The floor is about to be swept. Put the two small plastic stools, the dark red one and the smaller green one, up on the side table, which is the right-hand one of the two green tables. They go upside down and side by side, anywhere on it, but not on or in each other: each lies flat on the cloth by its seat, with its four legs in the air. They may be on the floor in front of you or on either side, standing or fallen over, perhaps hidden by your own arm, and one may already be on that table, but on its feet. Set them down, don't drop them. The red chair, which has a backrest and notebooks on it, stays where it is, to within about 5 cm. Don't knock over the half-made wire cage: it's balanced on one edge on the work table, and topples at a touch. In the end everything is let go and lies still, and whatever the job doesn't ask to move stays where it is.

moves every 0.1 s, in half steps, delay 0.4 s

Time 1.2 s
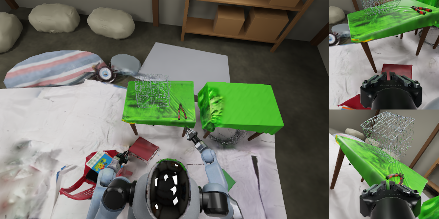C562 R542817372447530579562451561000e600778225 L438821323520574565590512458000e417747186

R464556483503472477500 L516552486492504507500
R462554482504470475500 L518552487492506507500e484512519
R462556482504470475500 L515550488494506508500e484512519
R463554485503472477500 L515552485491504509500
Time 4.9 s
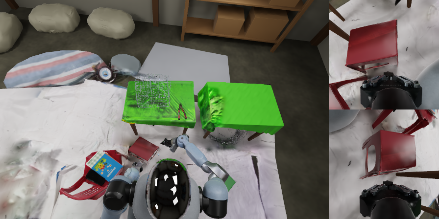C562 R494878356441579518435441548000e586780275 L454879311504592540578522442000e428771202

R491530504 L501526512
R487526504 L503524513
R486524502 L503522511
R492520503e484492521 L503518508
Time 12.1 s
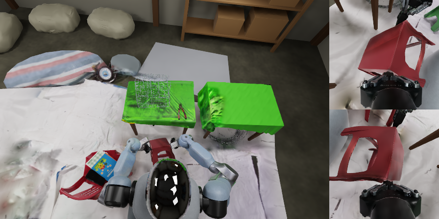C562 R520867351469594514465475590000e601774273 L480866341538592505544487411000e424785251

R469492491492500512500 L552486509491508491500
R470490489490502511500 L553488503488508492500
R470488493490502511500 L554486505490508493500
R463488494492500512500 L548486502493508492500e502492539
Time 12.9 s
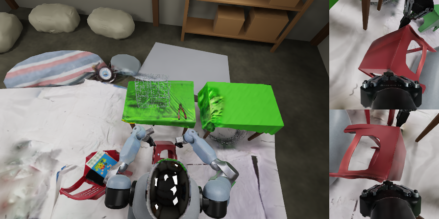C562 R529871349467594501477491597000e601773275 L488866347539591488536473411000e428784272

R459484497498498512500 L546484494493506492500
R454482498502496510500 L542484493497504492500e500496513
R450482497502496510500 L540486492498502490500e499498506
R450480497502496510500 L537484490498504490500
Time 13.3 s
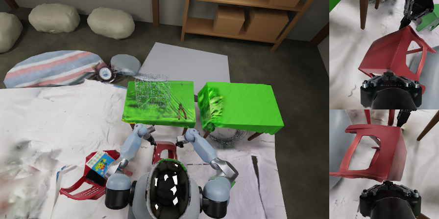C562 R530871349465594497479495598000e600773276 L489866348538591483534469411000e427783277

R450480497502496510500 L537482490498504490500
R449480498502496510500 L538482492498504490500
R449480498502494510500 L538482492498504490500
R450480497502494510500 L537484490497502492500
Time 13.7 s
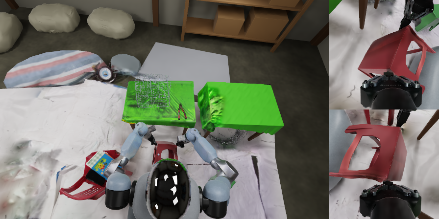C562 R531872349465594497480496598000e600773276 L490866348538591482534469411000e427782279

R450480497502496510500 L537484490497502492500
R450482497502496510500 L539484491498504490500
R450482497502496510500 L539484491498504490500
R450480497502494510500 L539484491498502490500
R449480498502494510500 L539484491497502492500
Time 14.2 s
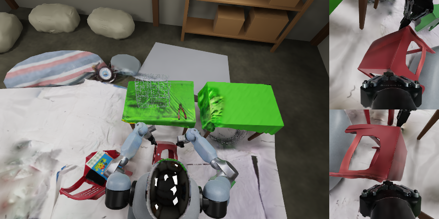C562 R531872349466594497480496598000e600773276 L490866348538591482534468411000e427782279

R450480497502496510500 L539484491499502493500
R450480497502496510500 L539484491500504491500
R449480498502494510500 L539482491498504490500
R451480499502494510500 L539482491498504490500
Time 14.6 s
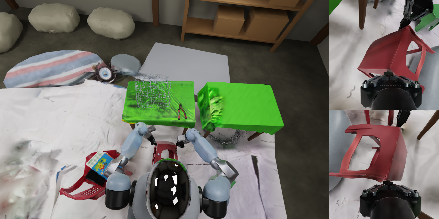C562 R531872349466594497480496598000e600773276 L490866348538591482534468411000e427782279

R451482499502496510500 L538482492498502490500
R450482497502496510500 L538484492498502490500
R450482497502496510500 L539484491498504490500
R452482498502496510500 L539484491498504490500
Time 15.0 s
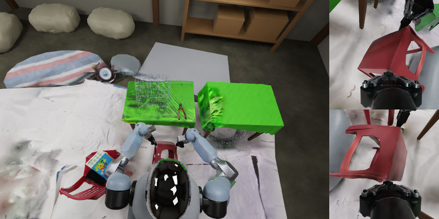C562 R531872349466594497480496598000e600773276 L490866348538591482534469411000e428782279

R452482498502496510500 L539484491497502492500
R452482498502494510500 L539484491497502492500
R453498505506490510500 L541502490503498490500
R454518510511484510500 L540522487508494488500
R455526504507488508500 L541528481504496488500
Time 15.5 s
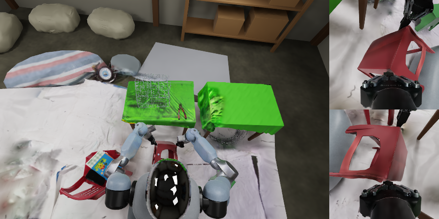C562 R530872349465594497480495598000e600773276 L490866348538591482534469411000e428783278

R456524498501494507500 L540522483498500490500
R455518513507498508500 L540514510506504492500
R456512529515500510500 L541510530513506493500
R457510532517500511500 L542506537515508492500e513498518
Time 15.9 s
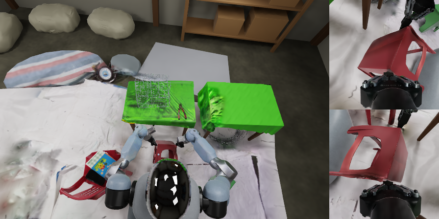C562 R530877350465594499475491596000e599774276 L490872347539591487537472411000e429784275

R455512531516500513500 L537508537514508494500e511498517
R451512529516500513500 L535512532514508494500
R453514530517500511500 L537514533514508494500
R453514530517500511500 L539518529514508494500
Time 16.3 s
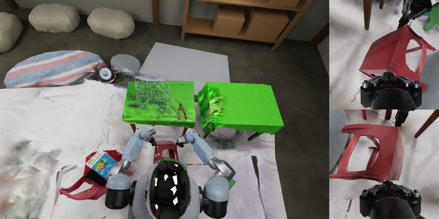C562 R532883356465593508477484596000e596775276 L491877353538592494535479409000e432785275

R455514531517502511500 L538520531514508494500
R453516530518502509500 L540522527513510496500
R453516530518500509500 L538522526513510496500
R462522525516500508500 L535522527514508494500
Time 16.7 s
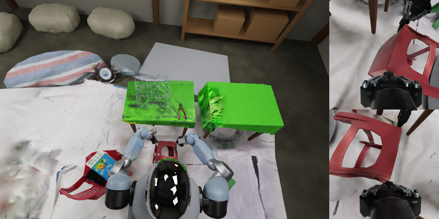C562 R532888363464591519480472594000e593777276 L491882362537593503531491406000e434784278

R495536522513504500500 L509532530514506498500e505494521
R507542517512506499500 L502538526512504502500e501492523
R491534513511504501500 L501534523512504502500
R495528509507504499500 L505526516509504500500
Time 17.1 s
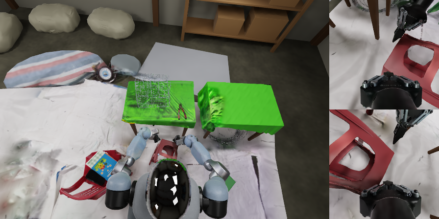C562 R523891370458585532484458589000e588779276 L498887369541591511525501403000e438784281

R498522508505502498500 L508522511504502500500
R494516508506502501500 L507518513504502500500
R494514508506502501500 L508514511506502501500
R493512505 L505514507e499494515
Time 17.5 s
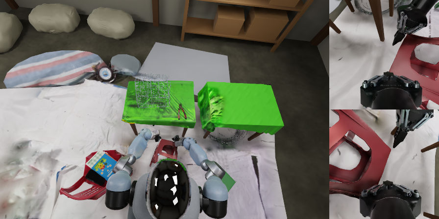C562 R524898374460582541487451586000e583780277 L499893374541590518522510403000e440783285

R493510505503500499500 L509512505503502499500e498492517
R491508509504502500500 L503512508504504500500
R492506503 L500510504
R492508498e498494512 L507510499
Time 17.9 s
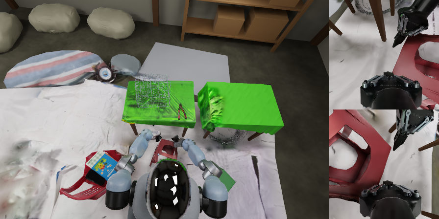C562 R523901376461581544489448585000e579781278 L501896376541589521521513403000e443783287

R491508500e497494514 L511510501
R498506499 L504506500
R497502501 L503504499e493496505
R493500501 L504502500
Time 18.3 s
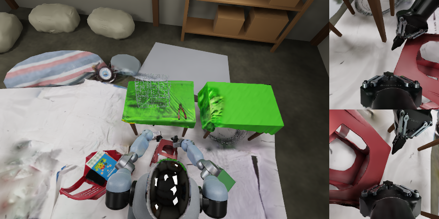C562 R521902377460579546490446584000e577781279 L502898377541588522520515403000e444782289

R490498502 L502502501
R493498501
R496498500
R496498500
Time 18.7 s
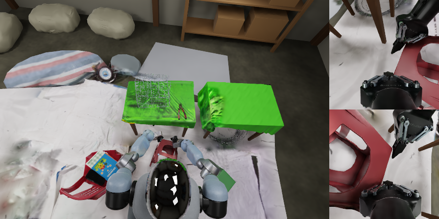C562 R520902377461580546489447584000e576780281 L504899377542588522520515403000e445781290

R496498500
hold
hold
hold
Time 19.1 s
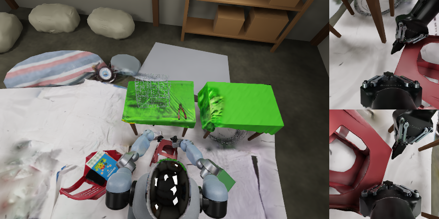C562 R520902377461580546489446584000e577780280 L504899377541588522520515403000e444781291

hold
R521458495 L481462502
R540418489 L464422504
R546394481504498500500 L453400503
R531392466504494500500 L460398495
R509428462503486495514 L466414483505502494500
R500462470503482486512 L466430478506502492500
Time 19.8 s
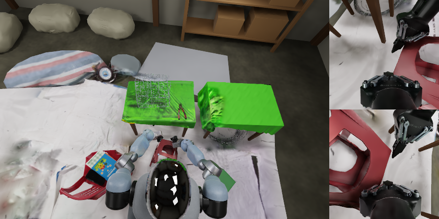C562 R525896375463581545489448585000e585779276 L500893377540589521520514403000e438781288

R496478473502482483509 L463444472505500494500
R499486479502482483514 L464446470507500490500
R503494486502480483512 L462448465507502486500
R498498486502482483509 L458452465506500488500
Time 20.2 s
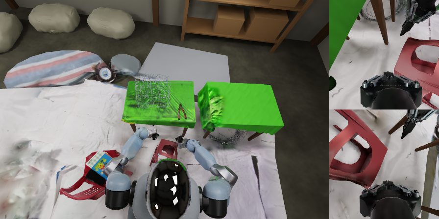C562 R530882368464582544479447582010e601775269 L492876374543587523520515403000e423780279

R501500485502482483515 L457452466508500488500
R500500482502482483513 L459450465509500487500
R504498484500482482508 L456454464508500488500
R501498485500482482514 L458452465508500488500
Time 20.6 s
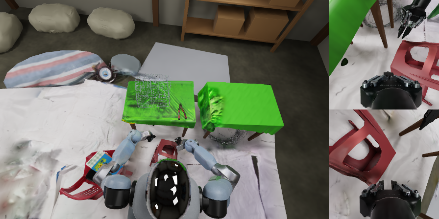C562 R530881363470587540460451577025e604773271 L483864367552581527522518404000e410777266

R500498487503482481512 L458450465506500488500
R499500484503482481509 L455452465506500489500
R498500481502480483515 L455454465507500490500
R498498483502480483513 L456452464508500488500
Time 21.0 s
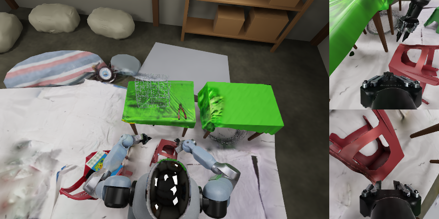C562 R530881360477590536444457571041e604771273 L475854360559574532524521405000e400772255

R498498483502482483508 L457454462508500488500
R497498485500482482514 L456454464508500488500
R495498484500482482512 L457454462506500488500
R494498486502482483509 L456456464506500489500
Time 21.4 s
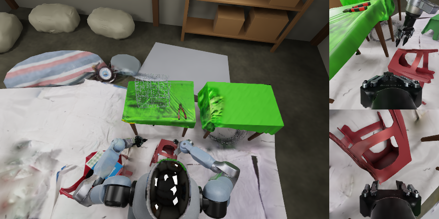C562 R531881356483592535431464563057e604770276 L468845354565568535526523406000e393766246

R496500482501480485500 L455456465507500490500
R498500483502480483500 L456454464508500488500
R498498486502482483500 L459458465506500489500
R492498489500490491500 L473476477
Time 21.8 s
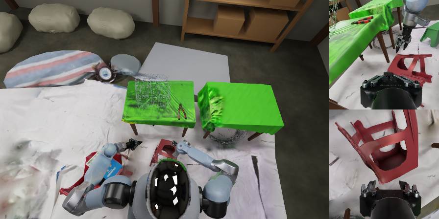C562 R531882352492594534419474553070e603769279 L460836347571559538529526408000e387757236

R497498487500486487500 L489492490
R501500480501476476500 L499496497
R494500472502472474500
R494500472502472474500
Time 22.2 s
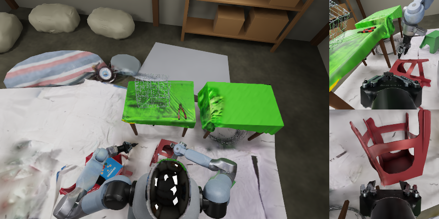C562 R530882349497594534412482543071e602769282 L452828341575552541531527409000e384750229

R498502474501474476500
R495500479501478480500
R498500486501482485500
R499500493500490491500
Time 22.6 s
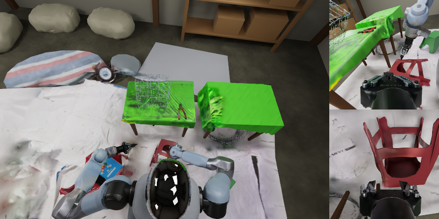C562 R532882344509593536404499526071e599769285 L452828341575552541531527409000e383749229

R498500495499492493500
R499500493501490489500
R500500491502488488500
R501502489499488488500
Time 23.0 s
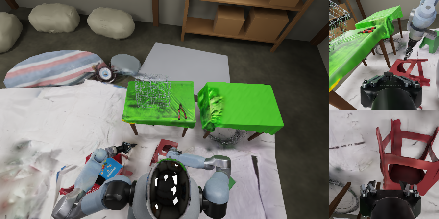C562 R531882340515591538402510515071e595769287 L452827341575552541531528409000e383749229

R504500493500490491500
R503500499501494494500
hold
hold
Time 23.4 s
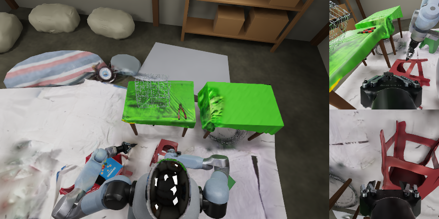C562 R531882338519590539402518506071e593770288 L452827341575552541531528409000e383749229

R504500505
R504500505
hold
hold
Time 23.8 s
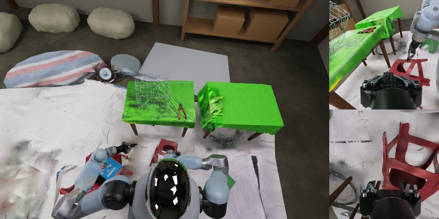C562 R530882337520590540402520504071e593770289 L452827341575552541531528409000e383749229

hold
hold
R505526512
R510552523499502502500
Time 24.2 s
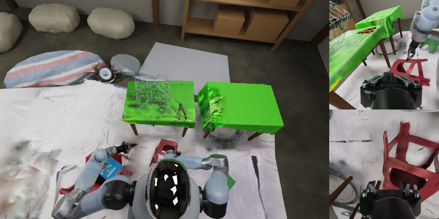C562 R531882338520589540402520504071e592770289 L452827341575552541531528409000e383749229

R517550520
R517544515
R509540514
R511536510
R512528508
R506524505
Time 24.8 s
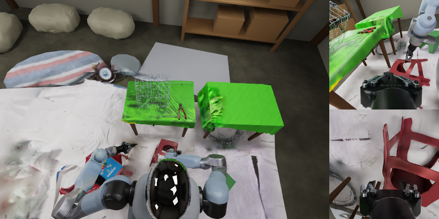C562 R533891342519590540402519505071e589771289 L452827341575552541531528409000e383749229

R503518504
R502514501
R502514501
R501516503
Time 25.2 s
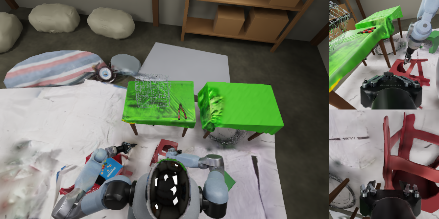C562 R535897345520590540402519505071e586773289 L452827341575552541531528409000e383749229

R501516503
R504514502
R501508498e500506491
R500504496e503504490
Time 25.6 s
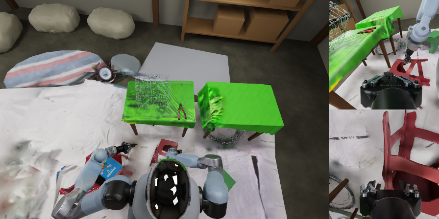C562 R535900346520590540402519505071e584773289 L452827341575552541531528409000e383749229

R498502495
hold
hold
R499500497499500502460
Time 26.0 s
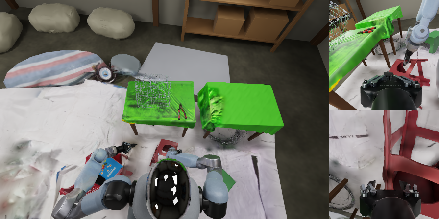C562 R535901347520590540402519505071e583774289 L452827341575552541531528409000e383749229

R499500497499500502460
R499500497499500502460
R496500498500500500460
R500500500500500500470
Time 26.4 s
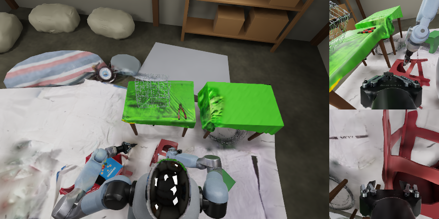C562 R535901347520590540402519505060e583774288 L452827341575552541531528409000e383749229

R502500501502500501475
R499500502502500501476
R499500502500500500476
R499500502500500500476
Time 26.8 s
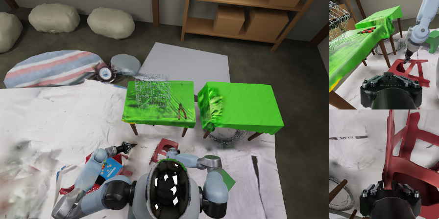C562 R535901346519590539402519505024e584774288 L452827341575552541531528409000e383749229

R500486500
R500472500
R505440507
R510414516
R514402521
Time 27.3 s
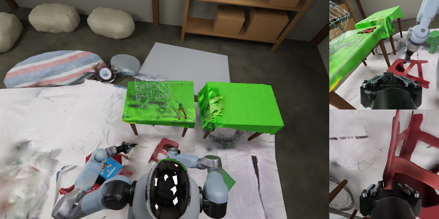C562 R536900345520590539402519505024e587773288 L452827341575552541531528409000e383749229

R513400518
R512402515
R514402516
R504440513
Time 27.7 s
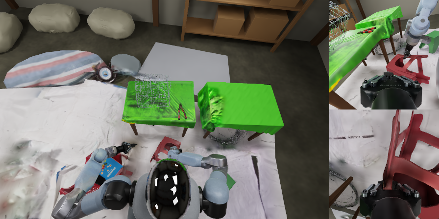C562 R540887347521590539402520505024e594768289 L452827341575552541531528409000e383749229

R494476508
R492496498
R496498500
R496498500
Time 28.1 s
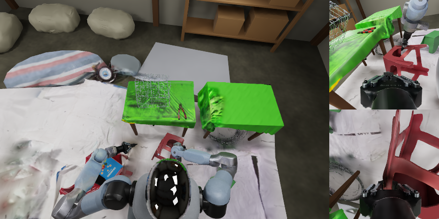C562 R544871350520590539402519505024e604762290 L452827341575552541531528409000e383749229

R497496501
R497496501
hold
hold
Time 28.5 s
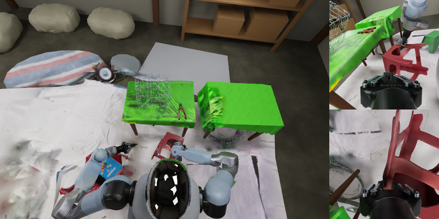C562 R544871349520590539402519505024e604761290 L452827341575552541531528409000e383749229

hold
R523484490494514503490
R548470477488526505490
R540474489494520503490
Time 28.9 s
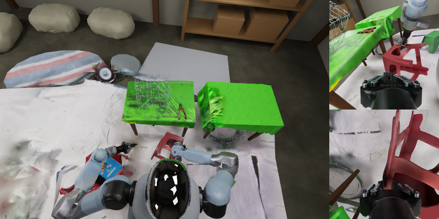C562 R543870349519590539402519505024e606761290 L452827341575552541531528409000e383749229

R533476488495520506490
R541470474489528508490
R540476484494520503490
R534476486493520505490
R541470474488526510490
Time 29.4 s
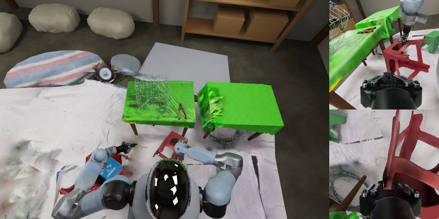C562 R551865345521593529403516519024e611758287 L452827341575552541531528409000e383749229

R541476485495520506490e534468491
R540470483494522508490e538462488
R543458468489528512490
R559434468492534512490
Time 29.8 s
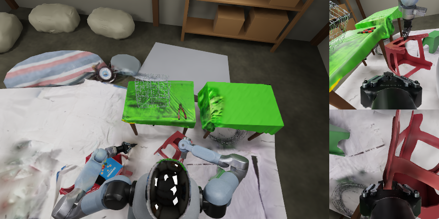C562 R562859340521596518408514537024e618753283 L452827341575552541531528409000e383749229

R555420463492534512490
R540410458494530512490
R535404458496528512490e553424453
R535404455495526513490e552418448
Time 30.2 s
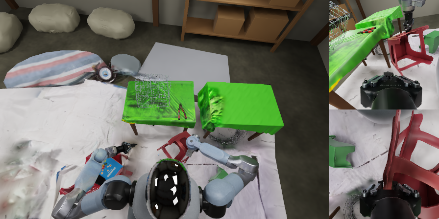C562 R572849333516599506417510556024e628744277 L452827341575552541531528409000e383749229

R536404456496524512490
R537404458496526512490
R535404458498526512490
R537404458498526512490
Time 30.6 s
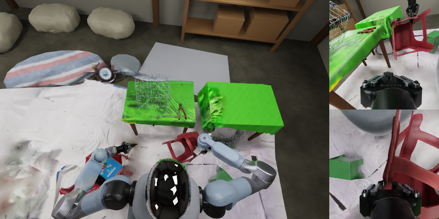C562 R579833324508600499429507570024e637732266 L452827341575552541531528409000e383749229

R536406456498526512490
R537406458500526513490
R540406458500526513490
R543406461501526512490
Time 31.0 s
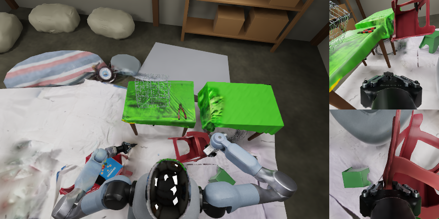C562 R588810313497600494445504584024e644713248 L452827341575552541531528409000e383749229

R543404464503528513490
R534414491503530515490
R530422516503532515490
R524438549502534517490
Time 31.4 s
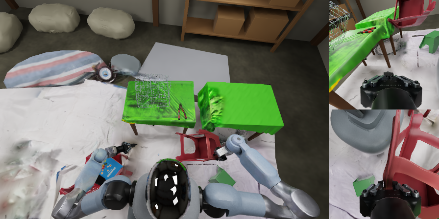C562 R594793304487599494460501592024e644699232 L452827341575552541531528409000e383749229

R524450571505536516490e503496513
R517460576507534517490e505498521
R516466569504530513490
R511476553503522511490
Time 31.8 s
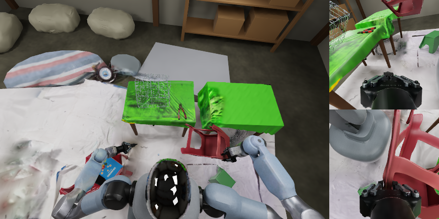C562 R600776308473596500485495599024e642690221 L452827341575552541531528409000e383749229

R507472556505522512490
R510468564507526513490
R510470559508522511490
R511470557508522511490
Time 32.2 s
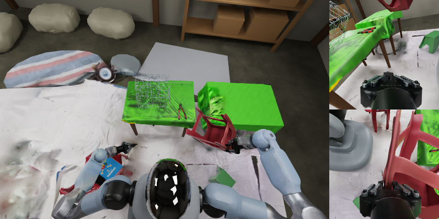C562 R601770319465593508503492600024e642692223 L452827341575552541531528409000e383749229

R509466565509526514490e503502515
R512470560508522511490e503500513
R514474557507522508490
R508470563510524512490
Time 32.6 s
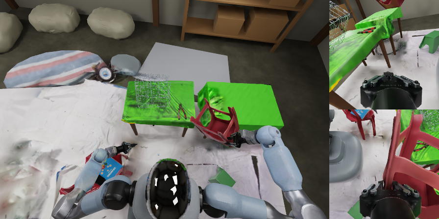C562 R602765330460590518520489598024e643694226 L452827341575552541531528409000e383749229

R508470558511522510490
R512474560511522510490
R512474569511524510490
R511478562509520509490
